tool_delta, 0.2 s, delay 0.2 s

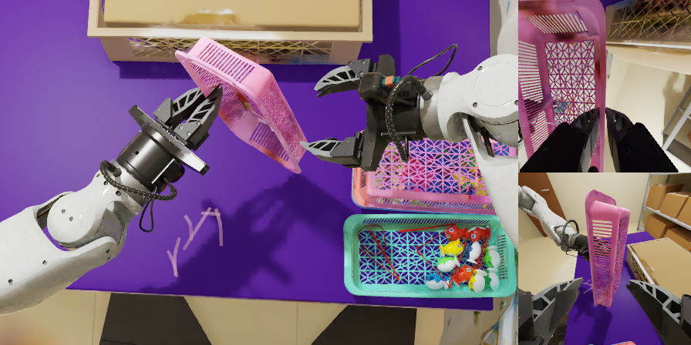R 76 993 289, -82 56 11, 20 11 97, 74. L -66 1060 347, 66 -5 75, -71 29 64, 7. Camera 1343, 0 98 21, 100 0 0

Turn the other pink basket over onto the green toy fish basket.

R499500526502500499496 L500500500500500500493
